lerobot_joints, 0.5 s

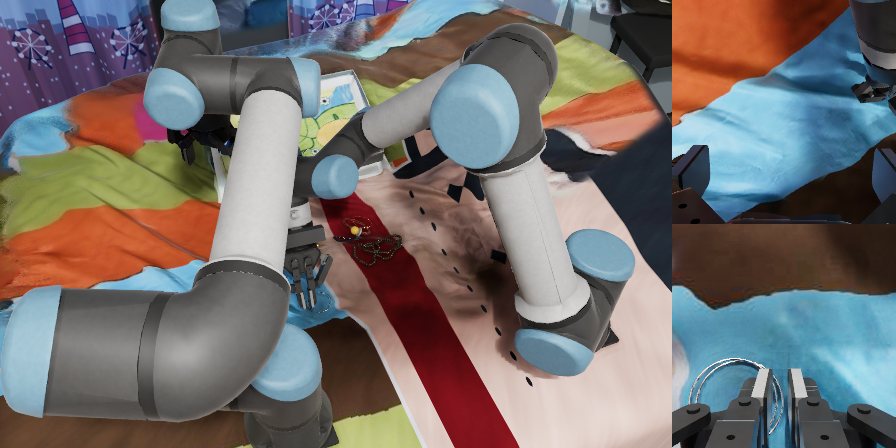R joints -144 -62 109 -109 -68 215, 229 168 19, -58 5 -82, 8 100 0, 10. L joints -203 -117 115 -89 -89 17, 334 284 325, 1 1 -100, -64 -77 -2, 85. Camera -489 377 1104, 61 -23 -76, -35 -94 0
{"right_j1.pos": -143.9, "right_j2.pos": -61.7, "right_j3.pos": 108.9, "right_j4.pos": -109.2, "right_j5.pos": -67.9, "right_j6.pos": 215.3, "right_grip.pos": 12, "left_j1.pos": -203.4, "left_j2.pos": -116.5, "left_j3.pos": 115.4, "left_j4.pos": -89.3, "left_j5.pos": -89.1, "left_j6.pos": 16.6, "left_grip.pos": 100}

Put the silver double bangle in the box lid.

{"right_j1.pos": -143.9, "right_j2.pos": -61.6, "right_j3.pos": 109.0, "right_j4.pos": -109.3, "right_j5.pos": -67.9, "right_j6.pos": 215.4, "right_grip.pos": 0, "left_j1.pos": -203.4, "left_j2.pos": -116.5, "left_j3.pos": 115.4, "left_j4.pos": -89.3, "left_j5.pos": -89.1, "left_j6.pos": 16.6, "left_grip.pos": 100}
